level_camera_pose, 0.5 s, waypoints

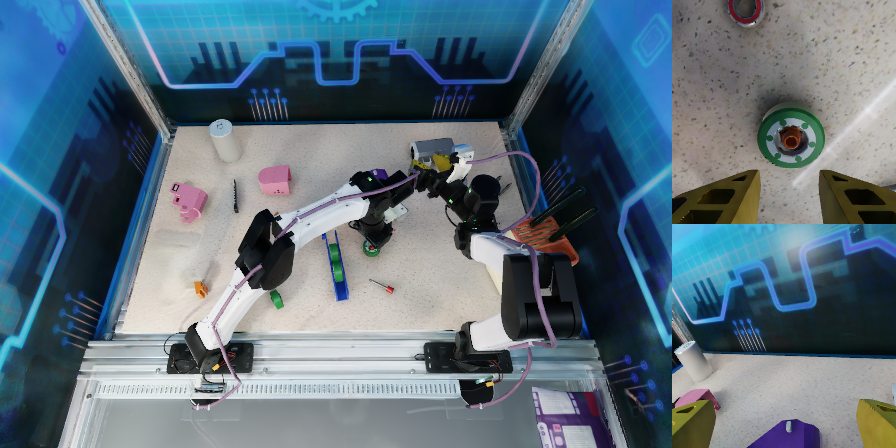R 206 719 581, -50 1 87, 83 30 47, 70. L 83 875 456, 9 99 9, 64 1 -77, 30. Camera 951, -1 87 49, 100 2 0
R551680395450501587583530547070 L521719364509599509564501423030

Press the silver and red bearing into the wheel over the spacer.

R551680395450501587583530547071 L521716364511599510564501423030
